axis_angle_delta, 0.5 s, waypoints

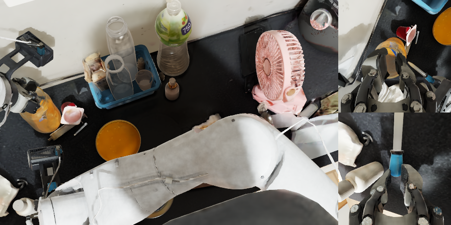R 360 234 31, 37 31 -88, -5 -94 -35, 17. L 559 192 152, 27 -25 -93, -83 -55 -10, 12. Camera 178 15 896, 31 -11 -94, -34 -94 0

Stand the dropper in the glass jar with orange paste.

right position: 0.5 -0.5 2.3; rotation: 0.54 0.38 -0.75 20.5; gripper: 1.0
left position: -1.1 1.1 4.7; rotation: -0.59 -0.77 0.25 9.8; gripper: 1.2
